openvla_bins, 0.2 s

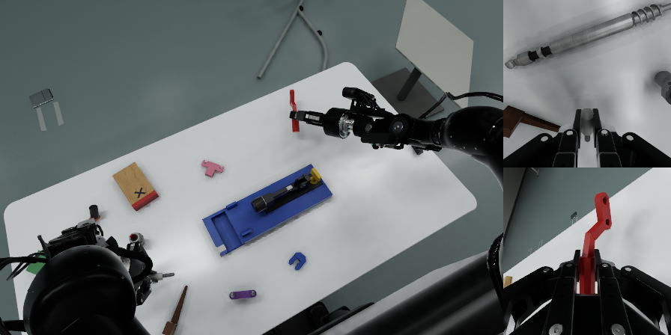R 127 -149 957, -70 -24 68, 69 4 72, 19. L -230 252 769, 18 41 89, -18 -88 44, 16. Camera 847, 0 -45 -89

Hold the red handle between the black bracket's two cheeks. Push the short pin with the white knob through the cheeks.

128 127 126 127 127 129 0 129 127 127 129 128 127 0
